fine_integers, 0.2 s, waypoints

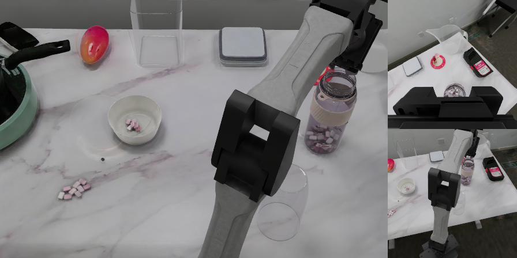R 298 -375 225, 39 -49 -78, -79 -62 0, 27. Camera -285 103 941, 59 -19 -79, -31 -95 0
29818,-37484,22544,24463,-11903,8607,2672

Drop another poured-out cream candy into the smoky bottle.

35416,-28770,26823,26589,-6883,8506,2678
